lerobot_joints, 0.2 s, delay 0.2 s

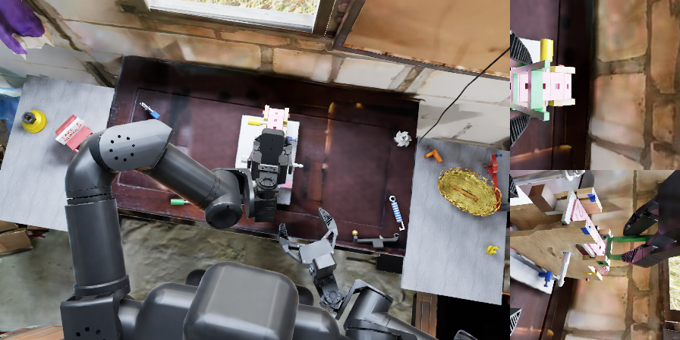R joints 9 -65 61 -130 -24 -14 -39, 294 -98 163, 86 45 -23, 47 -89 -1, 94. L joints -108 16 -129 -128 134 -39 77, 447 -5 242, 72 1 -70, 2 -100 1, 42. Camera 148 -8 1376, 19 3 -98, 16 -99 0
{"right_j1.pos": 8.8, "right_j2.pos": -64.6, "right_j3.pos": 60.7, "right_j4.pos": -130.1, "right_j5.pos": -24.5, "right_j6.pos": -13.6, "right_j7.pos": -39.3, "right_grip.pos": 100, "left_j1.pos": -108.1, "left_j2.pos": 16.1, "left_j3.pos": -129.2, "left_j4.pos": -128.5, "left_j5.pos": 134.2, "left_j6.pos": -39.4, "left_j7.pos": 76.9, "left_grip.pos": 44}

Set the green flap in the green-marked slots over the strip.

{"right_j1.pos": 8.8, "right_j2.pos": -64.6, "right_j3.pos": 60.7, "right_j4.pos": -130.1, "right_j5.pos": -24.5, "right_j6.pos": -13.6, "right_j7.pos": -39.3, "right_grip.pos": 99, "left_j1.pos": -107.1, "left_j2.pos": 20.1, "left_j3.pos": -129.8, "left_j4.pos": -131.1, "left_j5.pos": 132.0, "left_j6.pos": -42.3, "left_j7.pos": 73.9, "left_grip.pos": 0}
